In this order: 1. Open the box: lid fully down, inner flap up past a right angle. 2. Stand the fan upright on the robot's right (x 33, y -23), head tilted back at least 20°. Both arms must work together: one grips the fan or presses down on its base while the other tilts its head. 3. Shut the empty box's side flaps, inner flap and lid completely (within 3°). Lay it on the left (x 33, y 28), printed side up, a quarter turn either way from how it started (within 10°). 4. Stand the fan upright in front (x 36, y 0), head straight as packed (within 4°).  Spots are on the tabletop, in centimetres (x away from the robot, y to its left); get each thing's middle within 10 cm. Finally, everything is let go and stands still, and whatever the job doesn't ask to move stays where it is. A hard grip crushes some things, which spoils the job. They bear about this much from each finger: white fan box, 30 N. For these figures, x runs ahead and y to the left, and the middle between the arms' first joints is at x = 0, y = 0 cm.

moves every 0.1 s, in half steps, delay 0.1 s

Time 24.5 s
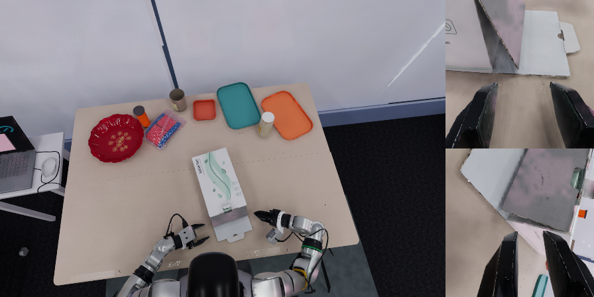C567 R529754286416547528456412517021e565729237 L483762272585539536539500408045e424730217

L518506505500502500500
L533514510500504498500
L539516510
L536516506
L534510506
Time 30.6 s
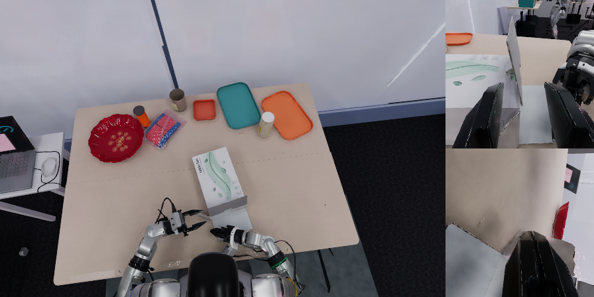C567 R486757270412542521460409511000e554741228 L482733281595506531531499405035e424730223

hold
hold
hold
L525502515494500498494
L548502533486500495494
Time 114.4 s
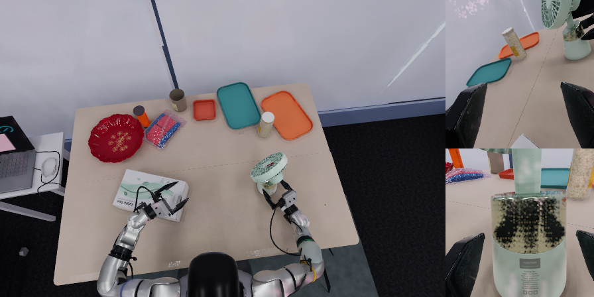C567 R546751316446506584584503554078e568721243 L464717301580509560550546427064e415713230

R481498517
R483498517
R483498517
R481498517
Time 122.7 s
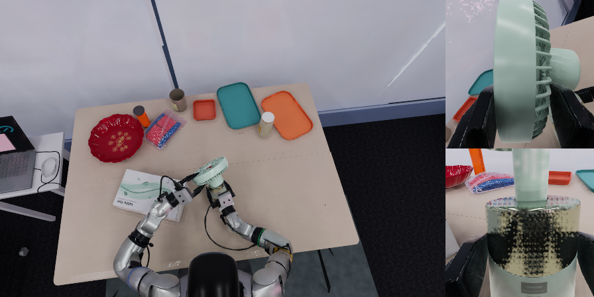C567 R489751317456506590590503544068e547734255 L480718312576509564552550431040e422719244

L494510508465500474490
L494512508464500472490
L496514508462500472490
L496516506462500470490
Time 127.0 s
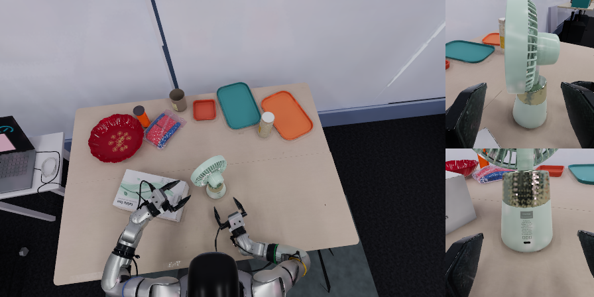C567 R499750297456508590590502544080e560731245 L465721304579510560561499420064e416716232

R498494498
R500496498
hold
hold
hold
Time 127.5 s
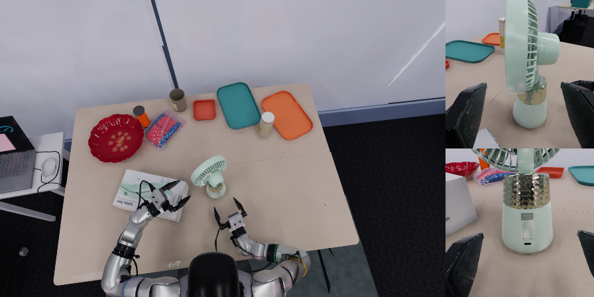C567 R499750297456507590590502544080e560731245 L465721304579510560561499420064e416716232

hold
hold
hold
hold
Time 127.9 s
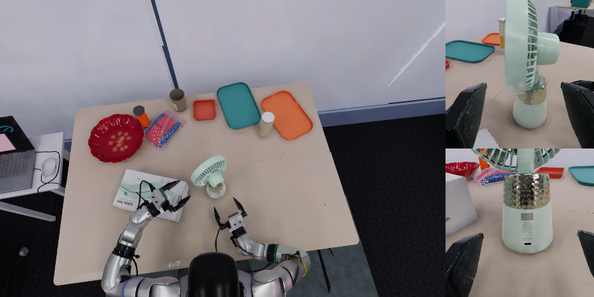C567 R499750297456507590590502544080e560731245 L465721304579510560561499420064e416716232

hold
hold
hold
hold
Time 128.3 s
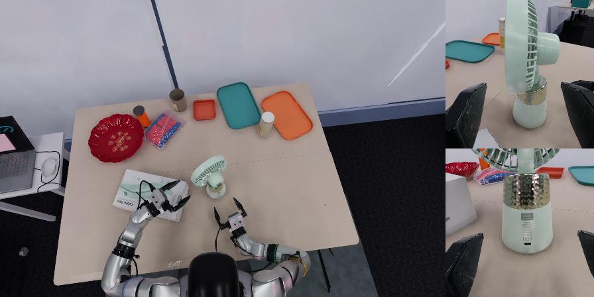C567 R499750297456507590590502544080e560731245 L465721304579510560561499420064e416716232

hold
hold
hold
hold
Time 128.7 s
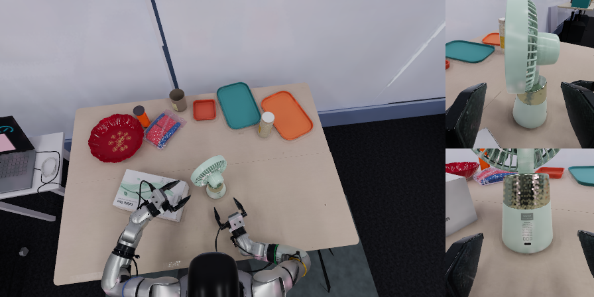C567 R499750297456507590590502544080e560731245 L465721304579510560561499420064e416716232

done
